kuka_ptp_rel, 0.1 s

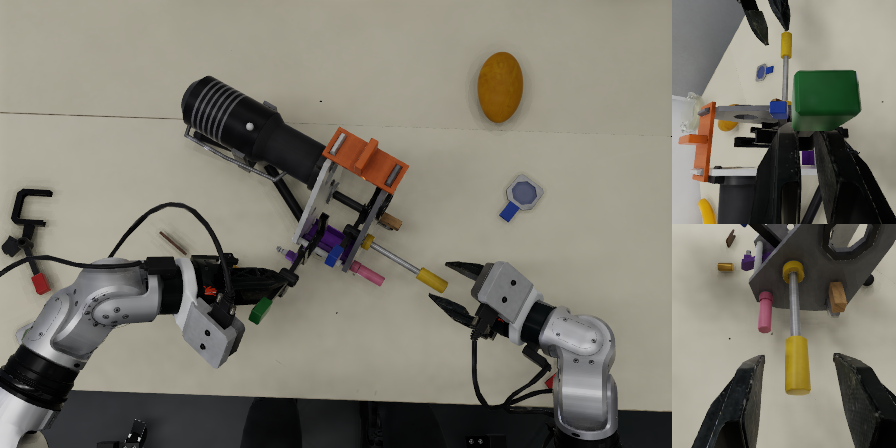R joints -11 -36 -12 -31 13 50 68, 258 -116 123, 43 77 -47, 87 -49 0, 37. L joints -37 81 -29 -12 -24 -34 -52, 240 81 190, 14 -86 -49, -59 33 -73, 8. Camera 144 13 840, 25 1 -97, 3 -100 0

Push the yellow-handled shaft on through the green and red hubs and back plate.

R: PTP_REL {A1 0.14, A2 0.68, A3 0.43, A4 0.30, A5 -0.19, A6 -0.17, A7 -0.53}
R: GRIP(37.3)
L: GRIP(0.0)
